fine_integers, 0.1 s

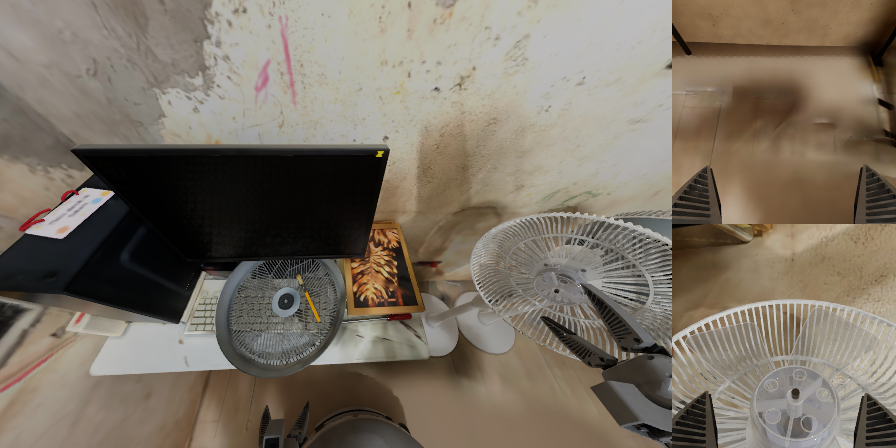R 596 -456 221, 93 -13 -33, 33 -3 94, 119. L 422 238 -181, 49 1 -87, -2 -100 -2, 119. Base. Camera 541 99 665, 58 -8 -81, -8 -100 3
59603,-45556,22088,15206,13465,9365,11853,42224,23757,-18112,-30258,365,-7844,11890,0,0,0

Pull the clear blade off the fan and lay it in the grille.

61056,-46440,22175,15078,13500,9375,11565,42203,23756,-18117,-30259,365,-7841,11950,-14,-2,-6
